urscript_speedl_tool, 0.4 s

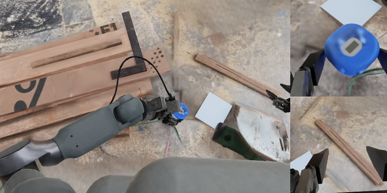R 474 960 282, -29 64 71, 92 0 38, 60. L 140 1086 222, 65 74 14, 21 -1 -98, 69. Camera 1191, 0 97 25, 100 0 0

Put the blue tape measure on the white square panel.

speedl(in_tool([0.000, 0.000, 0.000, 0.00, 0.00, 0.00]), a=5) # right
rq_move(104) # right
speedl(in_tool([0.098, 0.000, 0.101, -0.25, 0.00, 0.30]), a=5) # left
rq_move(185) # left
